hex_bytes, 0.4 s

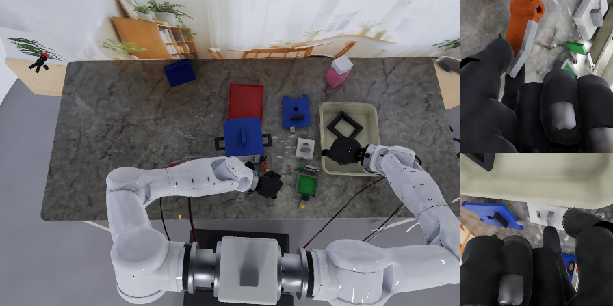R 365 1173 410, -20 98 -4, 68 11 -72, 15, tips -5 -132 208, 1 -147 195, -25 -123 111, 3 -113 108, 6 -116 93. L 131 1237 330, -7 95 29, 95 15 -27, 5, tips 27 148 190, 31 155 178, -4 137 98, 19 125 96, 23 129 78. Camera 1277, 0 94 34, 100 0 0

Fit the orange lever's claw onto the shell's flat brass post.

800800800800800800D2780080080080080080080080080080080080080080080082B7F47FD6A1848834FFF800800800800800800800800800800800800800800800
